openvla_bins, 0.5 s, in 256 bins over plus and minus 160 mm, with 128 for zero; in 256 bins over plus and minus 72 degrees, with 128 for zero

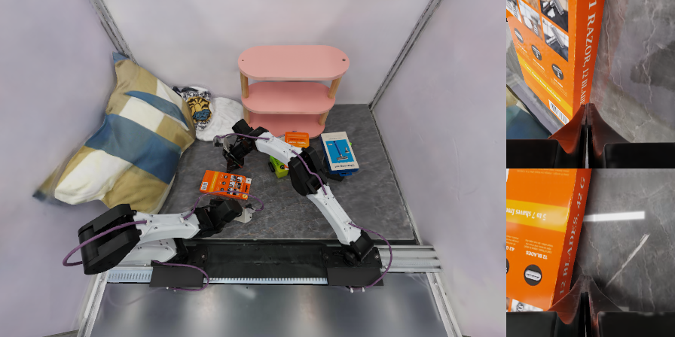R -110 5 964, -74 52 43, -1 -65 76, 0. L -135 125 875, 11 -28 95, -2 96 29, 0. Camera 855, -3 -50 -87

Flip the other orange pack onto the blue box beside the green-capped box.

128 128 128 128 128 128 0 128 129 129 128 128 128 0
